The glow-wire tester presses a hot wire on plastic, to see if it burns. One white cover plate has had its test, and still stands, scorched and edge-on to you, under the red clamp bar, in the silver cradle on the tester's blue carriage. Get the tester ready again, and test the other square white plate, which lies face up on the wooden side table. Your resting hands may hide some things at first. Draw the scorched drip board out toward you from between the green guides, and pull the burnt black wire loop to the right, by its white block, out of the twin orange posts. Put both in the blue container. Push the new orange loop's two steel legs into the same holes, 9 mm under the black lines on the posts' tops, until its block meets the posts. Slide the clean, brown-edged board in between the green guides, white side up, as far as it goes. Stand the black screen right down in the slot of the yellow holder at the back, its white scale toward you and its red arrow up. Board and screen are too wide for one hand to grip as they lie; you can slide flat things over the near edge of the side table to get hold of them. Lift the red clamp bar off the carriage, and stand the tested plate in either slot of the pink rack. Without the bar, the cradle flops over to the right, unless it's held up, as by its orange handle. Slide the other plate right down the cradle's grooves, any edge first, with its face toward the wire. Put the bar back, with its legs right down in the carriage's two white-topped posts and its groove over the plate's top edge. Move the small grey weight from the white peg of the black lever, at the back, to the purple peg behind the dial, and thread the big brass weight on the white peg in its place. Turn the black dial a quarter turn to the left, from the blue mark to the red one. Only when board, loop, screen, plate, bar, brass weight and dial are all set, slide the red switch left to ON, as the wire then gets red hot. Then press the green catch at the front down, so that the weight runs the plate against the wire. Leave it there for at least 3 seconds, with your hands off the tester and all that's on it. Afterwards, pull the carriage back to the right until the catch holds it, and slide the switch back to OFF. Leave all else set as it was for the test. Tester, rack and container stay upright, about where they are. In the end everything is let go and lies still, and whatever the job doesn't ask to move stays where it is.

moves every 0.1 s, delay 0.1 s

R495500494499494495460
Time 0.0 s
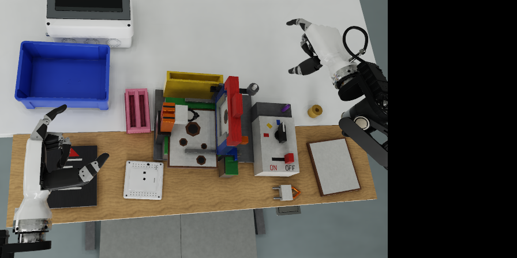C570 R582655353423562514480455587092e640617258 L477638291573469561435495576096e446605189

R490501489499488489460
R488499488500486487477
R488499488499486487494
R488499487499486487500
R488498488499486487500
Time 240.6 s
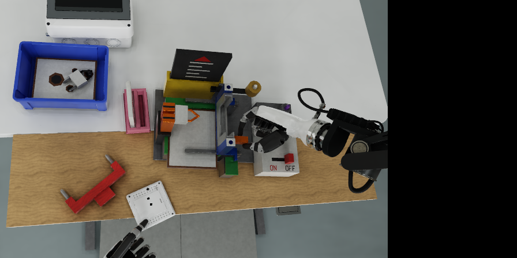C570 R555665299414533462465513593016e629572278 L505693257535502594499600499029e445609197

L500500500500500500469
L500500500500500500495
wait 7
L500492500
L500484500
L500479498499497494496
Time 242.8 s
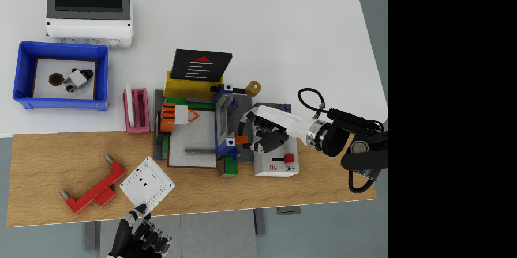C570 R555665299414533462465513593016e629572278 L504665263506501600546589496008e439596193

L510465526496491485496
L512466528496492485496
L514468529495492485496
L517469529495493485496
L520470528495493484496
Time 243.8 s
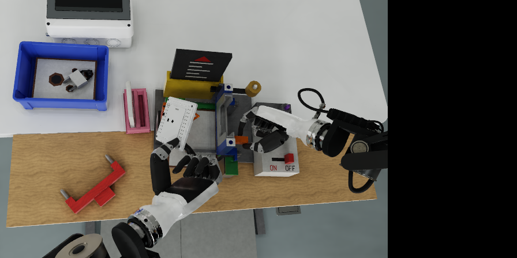C570 R555665299414533462465513593016e629572278 L518639289485529594586552498008e444608202

L529488520492496484496
L530490519491497485496
L530492517490497485496
L530494515490496485496
L519496509495498491496
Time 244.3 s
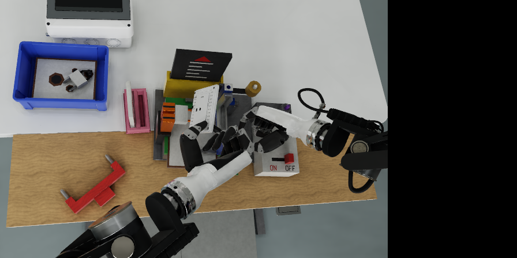C570 R555665299414533462465513593016e629572278 L531636297489550586596527497008e454620211

L517497507495498492496
L518501506492498492496
L519499507493498492496e512506517
L511498505496498495496e503500514
L509498503497499496496
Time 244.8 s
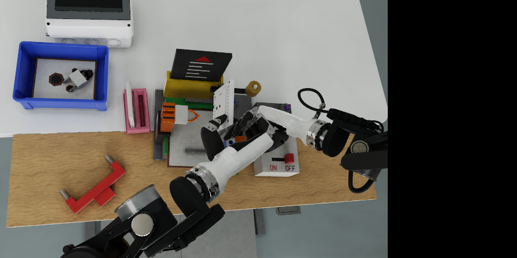C570 R555665299414533462465513593016e629572278 L539636301493562579599513498008e462625217

L510500502496499496496
L510501502496499496496
L509500502497500497496e499498512
L507500501497499497496e496496513
L504499503
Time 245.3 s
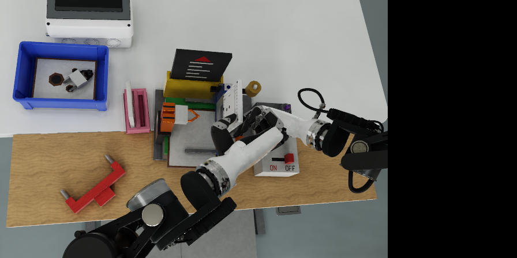C570 R555665299414533462465513593016e629572278 L543637301496567574600507499008e464626221

L505500502498500498496
L506500502497500498496
L505500502e499497509
L503499501e497497507
hold
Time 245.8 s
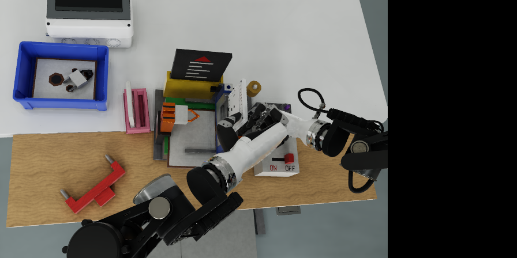C570 R555665299414533462465513593016e629572278 L546637302498570572600504500008e464625225

hold
hold
L501504499501499499496
L502507498501498500496
L502508497
L501505499
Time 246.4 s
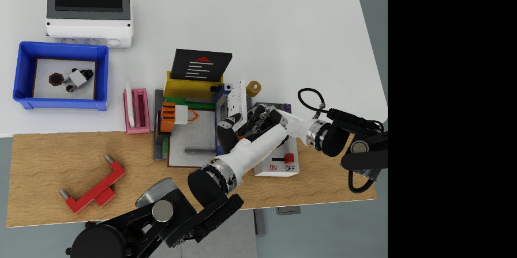C570 R555665299414533462465513593016e629572278 L546638302496569573600504501008e464625225

L501506499e496497502
L501505499e495497504
L499503501
L500505500
L500504500
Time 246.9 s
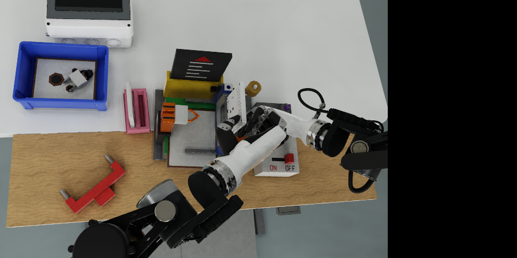C570 R555665299414533462465513593016e629572278 L546640302496569572600504502008e463625225

L500505499
L500505499
L500505499
L500503499
hold
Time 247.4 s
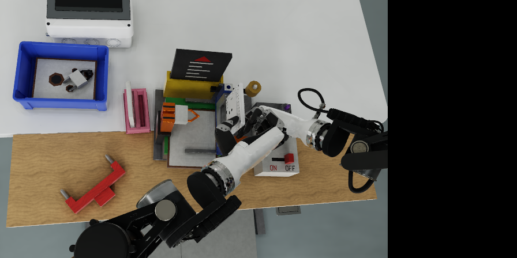C570 R555665299414533462465513593016e629572278 L546642302496569572600504502008e463625225

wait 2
L500506499
L500510500
L499513500
L499513499
L500512499
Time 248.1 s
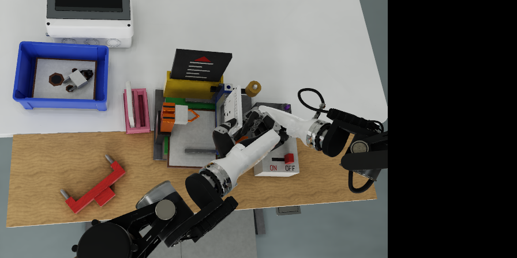C570 R555665299414533462465513593016e629572278 L546645302496569573600504501008e463625224

L500510500
L500508500
L500506499
L500506499
L500506500
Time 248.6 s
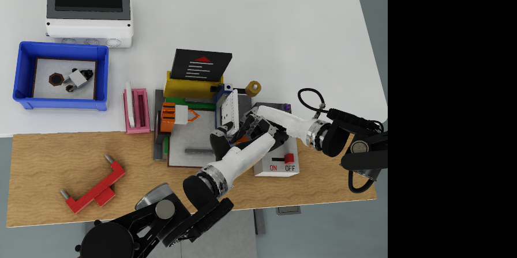C570 R555665299414533462465513593016e629572278 L546650302496569572600504501008e463625222

L500506500
L500505500
L500504499
L501502499
hold
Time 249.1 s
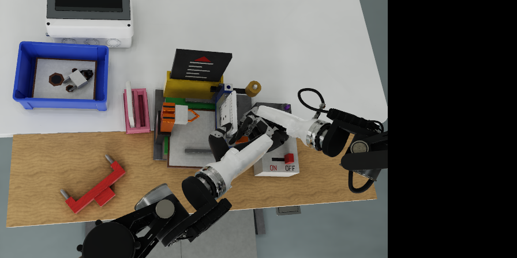C570 R555665299414533462465513593016e629572278 L546652302496569573600504501008e463626222

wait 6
L500501499500500500522
L500501499500500500522
L499501500500500500513
L499497502
L499497502
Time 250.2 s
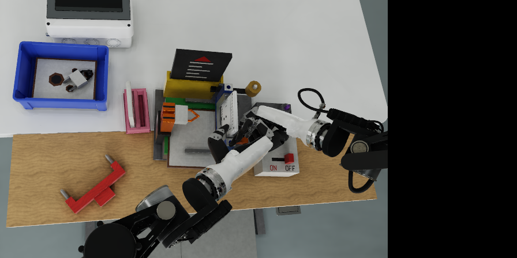C570 R555665299414533462465513593016e629572278 L546653301496569572600504501020e464626222

L500498501
L500498501
hold
hold
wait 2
L501490495500500500535
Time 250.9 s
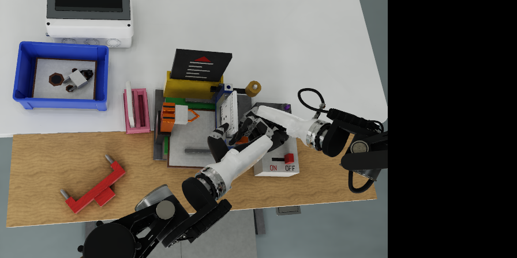C570 R555665299414533462465513593016e629572278 L546652302496569573600504502020e464626222

L501480490500500500535
L496483484499499497517
L491490481498497495505
L481503478495494495500
L474509477494492494500
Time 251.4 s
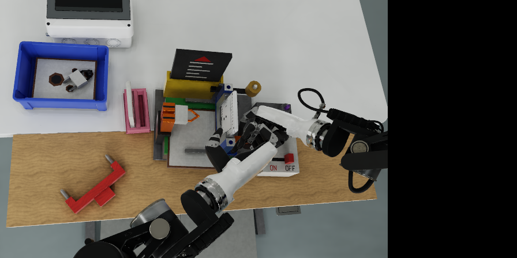C570 R555665299414533462465513593016e629572278 L544645295498570572600499504053e460624217

L477512481494493496500
L476515482494493498500
R499499500501500499490 L472515483493492497500
L471517482493492497500
R499499500500500498490e502501500 L471518484493492499500e496489470
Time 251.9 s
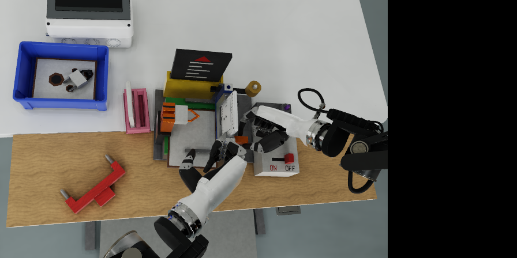C570 R555665299414534463465513593016e629572279 L531650287494576565598492518053e455620203

R499499501 L470520485492491499500e499490471
R499499501500500499490 L471521483491490498500
L483514489495495500500
R499498500500500498490 L482514490495495500500
R499498500500500497490 L475517489494492499500
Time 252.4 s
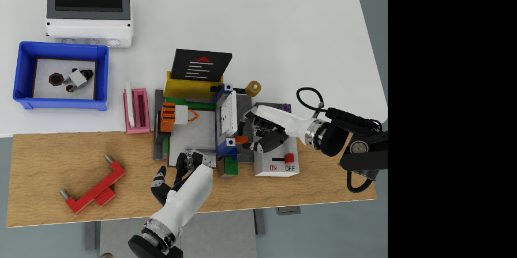C570 R555664299415536462465514593016e629572279 L518657282488582555594492532053e453615192

R499498501501500497490 L470522486492490499500e504491476
L482515490494494500500e507496481
L485516487494494499500
L477517488494491499500
L471522485492490499500
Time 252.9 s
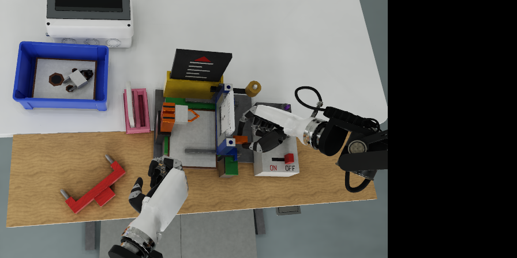C570 R554664299416539463466515593016e628571279 L507664277483587546589494545053e454612184

L483514490495495500500e509497485
Re504503499 L484515490496495500500e513499484
Re505504499 L479520487494491498500
L476523486493491498500
L485515491496495499500
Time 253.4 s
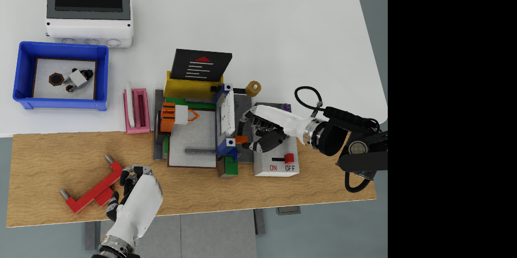C570 R554664299416539462466515593016e628572279 L495672273478591535582497557053e458610178

L487512493497496500500e516502488
L487512494497496499500e519504487
L491514491496495498500
L492511494497496499500
L493509495498497499500
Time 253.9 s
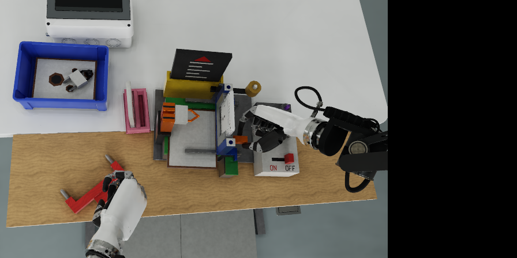C570 R554664299416539463466515593016e629572279 L488678270477593529577499563053e462610174

L494507496499497499500e515504493
L495506496e519505492
L498507495498498499500
Re505504499 L497506496
Re506504499 L496505497498498499500
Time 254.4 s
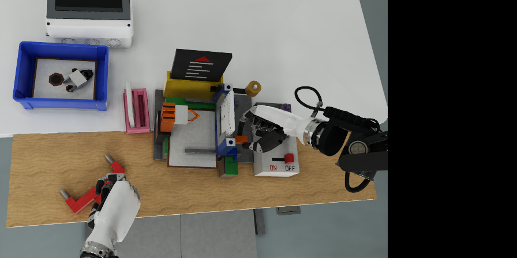C570 R554664299416539462466515593016e629572279 L486681269477594527575500566053e467611172

L496505498e514504496
L497504498e516505495
L502503497
L501502498
L500502498
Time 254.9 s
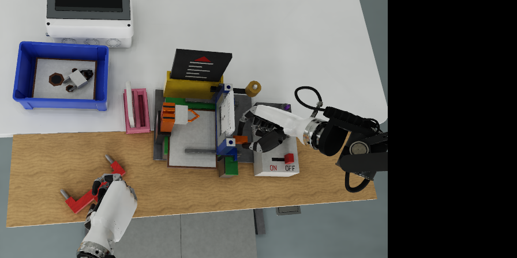C570 R554664299416539463466515593016e630573278 L484682268477594525574500567053e470612171

L500501498
L500501498
hold
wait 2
L499508501
L498514501
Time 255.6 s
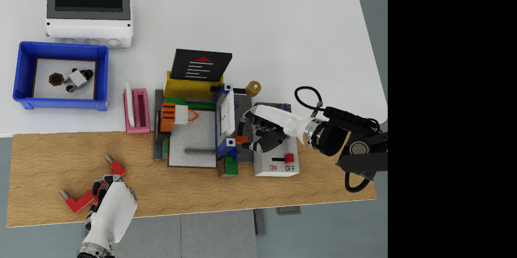C570 R554664299416539463466515593016e630573278 L484683268477594525574500567053e471612171

L499510502
L500508503
L500508503501501500500
L500508502
L500505502e506504501
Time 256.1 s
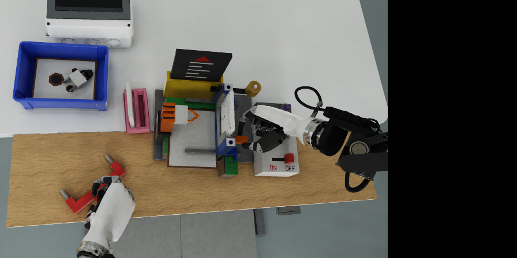C570 R554664299416539463466515593016e630573278 L483688268477594525574500567053e471615173

L501504502e507504501
L501504501
L500505501
L500505502
L501504502
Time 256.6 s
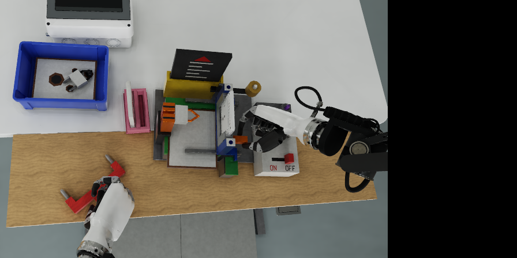C570 R554664299416539463466515593016e630573278 L483691269477594525574500567053e473616174

L501502502
hold
hold
hold
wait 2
L501500500500500500460
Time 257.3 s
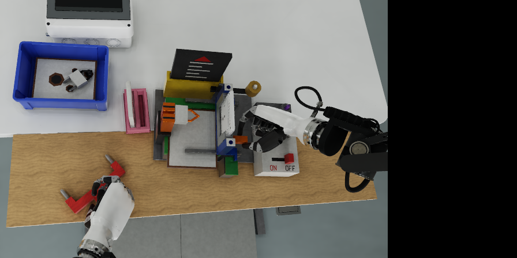C570 R554664299416539463466515593016e630573278 L483691269477594525575500567053e473617175

L500500500500500500460
L500500500500500500465
L500500500500500500465
L500500500500500500465
hold
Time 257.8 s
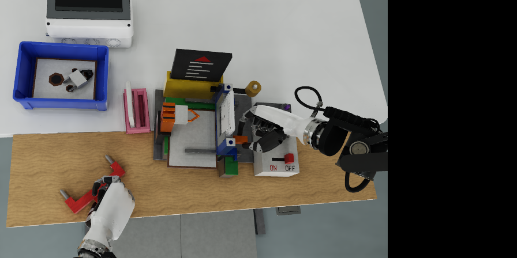C570 R554664299416539463466515593016e630573278 L483691269477594525575500567039e473616174

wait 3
L500490500
L500480500
L501480503503504505490
L503485504505508510490
L505486506507510512490
L506485507508511513490
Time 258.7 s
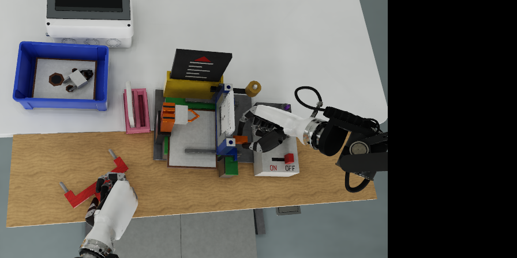C570 R554664299416539463466515593016e630573278 L484683271471590533579504561039e471614173

L508485507509511513490
L509485507509511512490
L510485506508512512490
L510484506509512512490
L510483507510512512490
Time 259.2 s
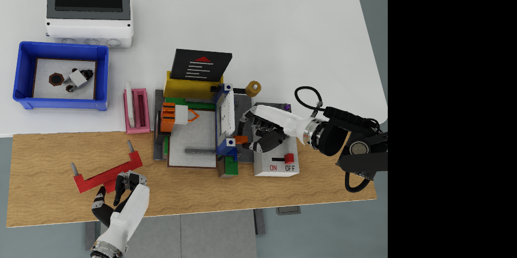C570 R554664299416539463466515593016e630573278 L489676275461575554589515544039e469613173

L511484506509511512490
L511484506509511512490
L511483506510512512490
L510484505510512512490
L510485505509511512490
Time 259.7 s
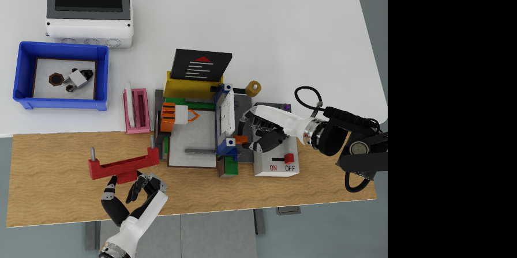C570 R554664299416539463466515593016e630574278 L495668278460555574591529528039e464612174

L510485505509511512490
L510485506510511512490
L509486506510511513490
L508485506510511513490
L508485506510511512490
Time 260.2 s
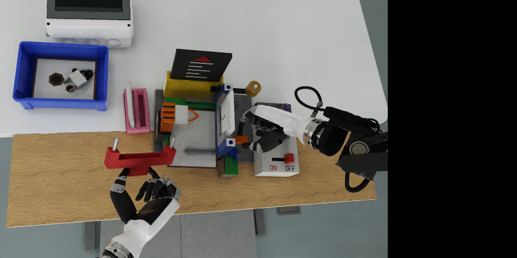C570 R554664299416539463466515593016e630574278 L500660280467532589587546516039e460611177

L508485507511511512490
L508485508511510513490
L507486508511510513490
L507485508511510513490
L507485509511510513490
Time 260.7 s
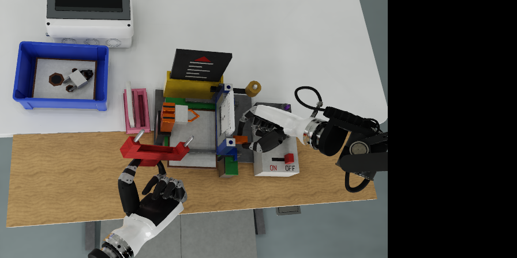C570 R554664299416539463466515593016e630574278 L504654283479510597578561511039e455610181

L508484509511510513490
L509484510511510512490
L509484510511510512490
L510484510512510513490
L510484509512509513490
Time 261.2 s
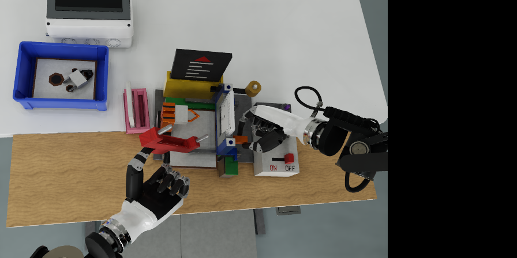C570 R554664299416539463466515593016e630574278 L509646288499486599563577512039e450610189

L510484510511509513490
L511485510511509513490
L511484510512510513490
L507490506507506507490
L502495502502501502490
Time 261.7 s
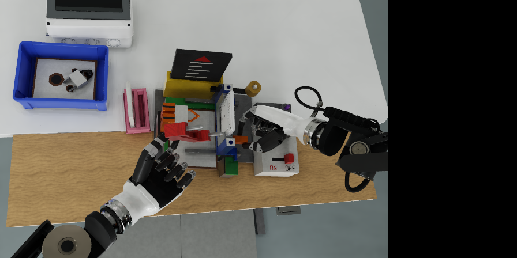C570 R554664299416539463466515593016e630574278 L514639292520469593547586519039e446610196

hold
hold
hold
hold
L505495503505504506490
L510490507509508511490
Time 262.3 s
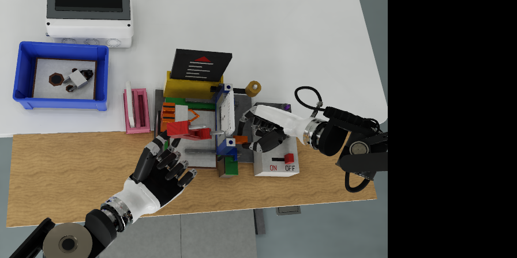C570 R554664299416539463466515593016e630574278 L515638293520469593546587519039e446610197

L512485509511509513490
L512485509512509513490
L512485509512508513490
L512486508511508514490
L513486508512508514490
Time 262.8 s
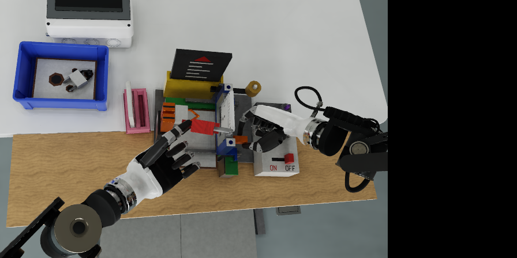C570 R554664299416539463466515593016e630574278 L521633296544460580527591531039e443608206

L512486508512508514490
L512487508512507513490
L512487508512507513490
L511487507512507514490
L511486507513507514490
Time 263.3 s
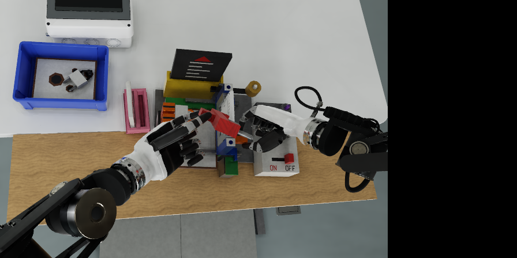C570 R554664299416539463466515593016e630574278 L527628299564459565509588547039e441607216

L511487507513506514490
L511488508513506513490
L511487507513506513490
L510488507513505513490
L511488507514506513490
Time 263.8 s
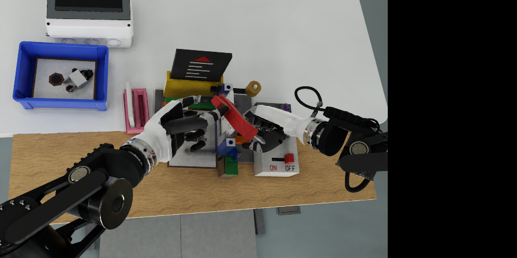C570 R554664299416539463466515593016e630574278 L532623302580465548494575565039e441603226

L511489507514506513490
L510489506514506513490
L511490505513506513490
L511492505513507513490e505496516
L511492505514507512490e505496515
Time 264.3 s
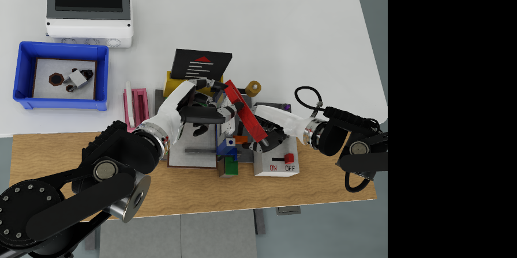C570 R554664299416539463466515593016e630574278 L537620304592477531485555582039e442599236

L511496504512507512490
L510497504512507513490
L510498505513507513490
L509499504512507513490
L508501504511507513490
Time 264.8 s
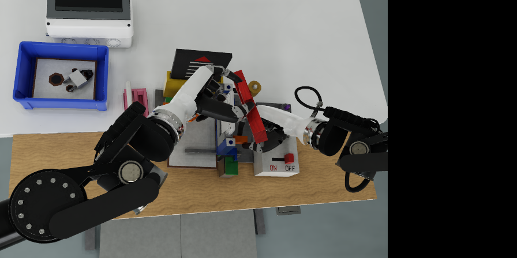C570 R554664299416539463466515593016e630574278 L542620306599496516486532594039e444595244

L507502505512508514490
L505504505512507514490
L504504506511507514490
L503506506510507514490
L502505508511506514490
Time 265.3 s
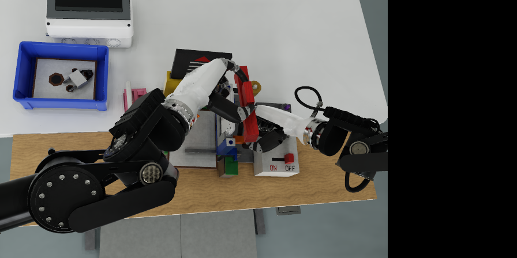C570 R554664299416539463466515593016e630574278 L544624307598520504494510599039e446591250

L501507505507503509490
L501506503503501503490
L501507501
L501507501501501501490e502496504
L501507500e502495504
